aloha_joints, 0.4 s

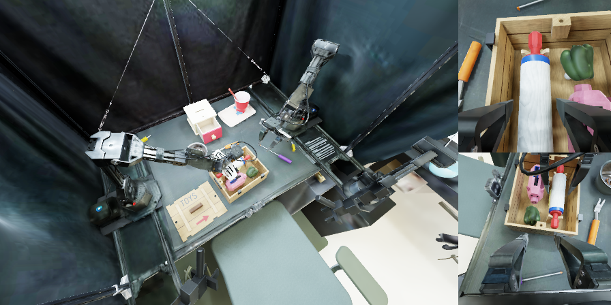R joints 25 -26 49 -19 23 26, -126 -147 159, -18 66 -73, 97 26 0, 40. L joints -21 12 22 40 29 -55, -103 7 73, 12 -57 -81, -99 -9 -8, 52. Camera -434 216 837, 45 -26 -85, -50 -87 0
[-0.361, 0.211, 0.387, 0.690, 0.514, -0.962, 0.83, 0.445, -0.448, 0.860, -0.325, 0.410, 0.446, 0.65]

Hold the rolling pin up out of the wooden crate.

[-0.365, 0.212, 0.400, 0.693, 0.512, -0.971, 0.84, 0.445, -0.448, 0.860, -0.325, 0.410, 0.446, 0.67]
